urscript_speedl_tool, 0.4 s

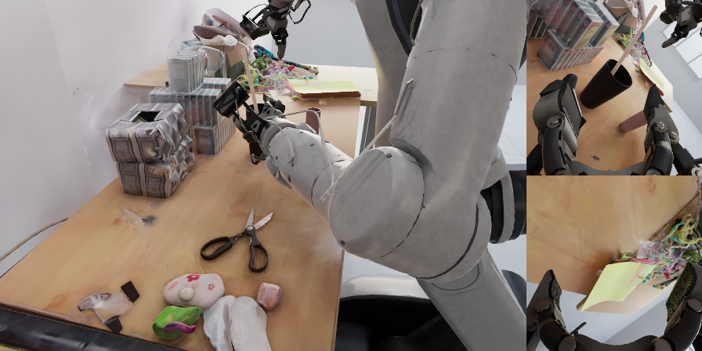R 22 231 1231, -19 92 35, -55 -39 74, 116. L -18 288 797, -33 0 94, 69 -68 25, 66. Camera 484, 0 50 87, 100 -1 0

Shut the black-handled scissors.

speedl(in_tool([0.000, 0.000, 0.000, 0.00, 0.00, 0.00]), a=5) # right
rq_move(9) # right
speedl(in_tool([-0.017, -0.117, -0.173, 0.54, -0.20, -1.12]), a=5) # left
rq_move(97) # left
